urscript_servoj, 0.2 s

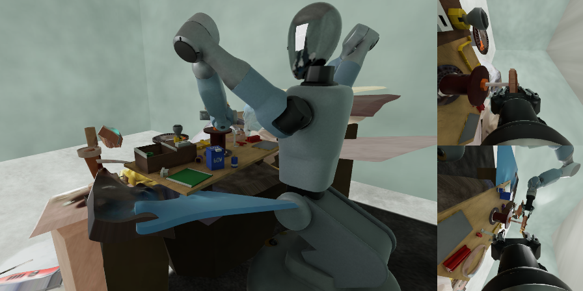R joints -49 -50 -23 123 -30 25 64, 358 -269 843, 59 77 -24, -4 32 95, 65. L joints 97 55 -56 -131 147 -14 46, 496 -30 877, 70 -71 -1, 1 0 100, 26. Camera -327 901 1052, 63 -72 -29, -75 -66 -1
servoj([-0.8574, -0.8781, -0.4037, 2.1412, -0.5196, 0.4378, 1.1233]) # right
rq_move(96) # right
servoj([1.6976, 0.9600, -0.9740, -2.2905, 2.5736, -0.2444, 0.8085]) # left
rq_move(191) # left

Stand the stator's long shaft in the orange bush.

rq_move(94) # right
servoj([1.7006, 0.9915, -0.9520, -2.2887, 2.5626, -0.2359, 0.8447]) # left
rq_move(255) # left
